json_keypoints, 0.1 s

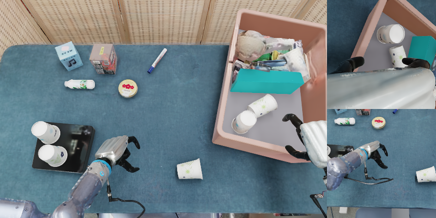R 397 -359 260, 36 28 -89, 89 18 42, 67, tips -1 87 128, -10 143 143, -21 77 98, -34 85 78, -49 82 69. L 349 65 118, -19 -62 -77, 97 3 -26, 67, tips -11 83 131, 0 139 143, 12 80 93, 28 85 80, 45 83 72. Camera 236 -16 855, 36 0 -93, 1 -100 1
{"right": {"points": [353.0, -393.1, 366.8, 357.9, -367.3, 241.9, 435.2, -351.4, 278.6], "thumb": [-0.7, 87.4, 128.3], "index": [-10.1, 142.7, 142.9], "middle": [-20.9, 77.5, 98.4], "ring": [-33.8, 84.9, 78.2], "little": [-49.5, 82.1, 68.5]}, "left": {"points": [371.6, 139.2, 209.9, 390.9, 66.7, 106.7, 307.3, 64.1, 129.3], "thumb": [-11.3, 82.5, 131.2], "index": [0.0, 139.5, 142.8], "middle": [12.2, 80.4, 93.1], "ring": [27.8, 85.4, 79.9], "little": [44.6, 83.2, 71.7]}}

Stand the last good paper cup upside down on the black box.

{"right": {"points": [353.1, -393.0, 366.9, 354.8, -367.9, 240.4, 438.6, -350.8, 280.1], "thumb": [-0.7, 87.5, 128.3], "index": [-10.1, 142.3, 142.9], "middle": [-20.9, 77.5, 98.3]}, "left": {"points": [360.8, 74.1, 195.2, 382.3, -1.4, 92.8, 291.9, -5.8, 120.8], "thumb": [-11.3, 82.8, 131.0], "index": [0.0, 139.0, 142.8]}}
